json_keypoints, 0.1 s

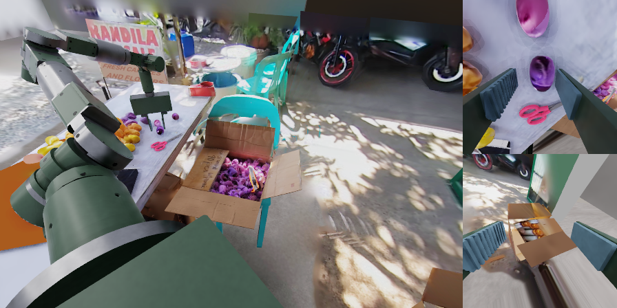R 475 -412 -73, 94 -2 -35, 9 -95 30, 86. L 373 911 39, -1 0 -100, 93 -37 -1, 49. Base. Head 52 40. Camera 114 47 576, 47 60 -64, 78 -62 0
{"right": {"points": [363.0, -409.9, -30.9, 470.5, -362.1, -88.8, 480.3, -462.6, -56.7]}, "left": {"points": [374.8, 911.6, 158.6, 405.4, 898.4, 38.2, 341.0, 924.0, 39.0]}, "base": [0.0, 0.0, 0.000], "head": [0.907, 0.697]}

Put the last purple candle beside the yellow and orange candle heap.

{"right": {"points": [363.1, -409.8, -30.9, 470.6, -362.0, -88.8, 480.4, -462.5, -56.7]}, "left": {"points": [374.9, 909.8, 186.5, 409.1, 895.3, 66.0, 337.7, 923.7, 66.9]}}
